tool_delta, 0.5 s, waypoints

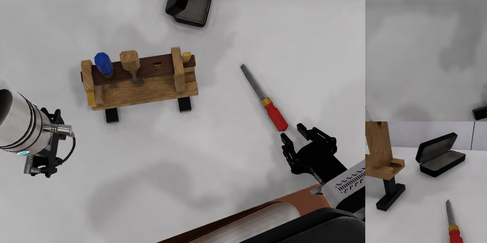R 198 876 140, -42 57 70, 86 2 50, 29. L -178 704 94, 0 100 0, 11 0 99, 29. Camera 923, 0 98 18, 100 0 0

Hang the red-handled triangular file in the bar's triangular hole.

R497498543499501500499 L500500500500500500501
